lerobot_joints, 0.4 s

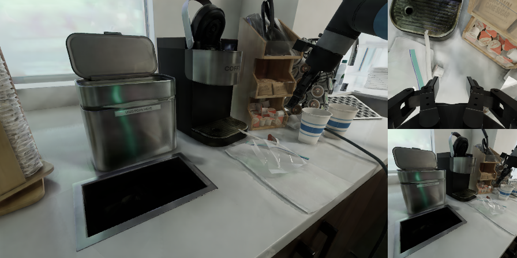R joints -212 -85 108 -125 -75 -50, 568 -120 154, 31 10 -95, 33 -94 1, 43. Camera 261 453 307, 76 -50 -41, -54 -84 2
{"j1.pos": -211.6, "j2.pos": -84.8, "j3.pos": 108.1, "j4.pos": -125.5, "j5.pos": -75.4, "j6.pos": -49.6, "grip.pos": 51}

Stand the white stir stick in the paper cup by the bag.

{"j1.pos": -201.2, "j2.pos": -80.0, "j3.pos": 107.8, "j4.pos": -130.8, "j5.pos": -77.5, "j6.pos": -42.5, "grip.pos": 51}
